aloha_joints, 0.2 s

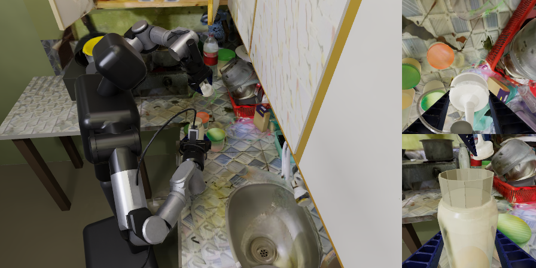R joints -2 -59 19 -129 65 -26 22, 327 -47 137, 41 90 -12, 91 -41 0, 69. L joints -108 60 -67 -101 88 95 -87, 449 126 244, 37 13 -92, 87 29 39, 60. Camera 14 -867 986, 27 67 -69, 92 -38 -1
[-1.885, 1.041, -1.171, -1.758, 1.533, 1.661, -1.518, 0.58, -0.033, -1.023, 0.340, -2.253, 1.140, -0.447, 0.375, 0.67]

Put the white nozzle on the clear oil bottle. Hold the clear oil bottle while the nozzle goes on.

[-1.964, 0.884, -1.169, -1.633, 1.691, 1.681, -1.669, 0.18, -0.033, -1.023, 0.340, -2.253, 1.140, -0.447, 0.375, 0.27]
